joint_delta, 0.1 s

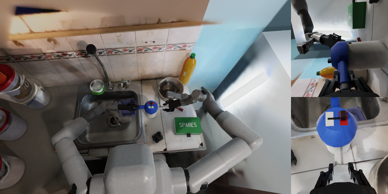R joints -75 116 57 -89 58 4 56, 434 -193 273, 8 71 -70, 99 -11 0, 33. L joints -72 36 104 -64 48 -52 51, 445 -8 280, -9 -100 0, 0 0 -100, 24. Camera 42 -45 1238, 45 -2 -89, -8 -100 -2

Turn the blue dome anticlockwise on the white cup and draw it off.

R496505507499500498502501 L500500500500500500500476
